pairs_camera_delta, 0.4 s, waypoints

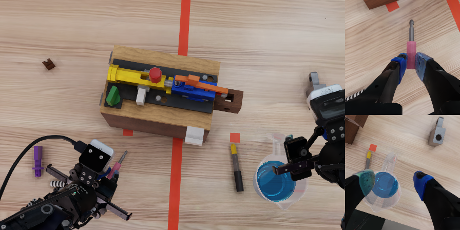R 212 34 649, -10 -24 97, 96 -27 3, 49. L -112 108 759, 35 -24 91, 86 46 -21, 11. Camera 819, 0 -24 -97

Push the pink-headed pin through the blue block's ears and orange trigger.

R: position x=-53 y=-34 z=-7 rotation rx=+0.1 ry=-4.9 rz=-15.4 grip=-16 | L: position x=+37 y=-19 z=-34 rotation rx=-4.4 ry=+13.1 rz=-9.3 grip=-11
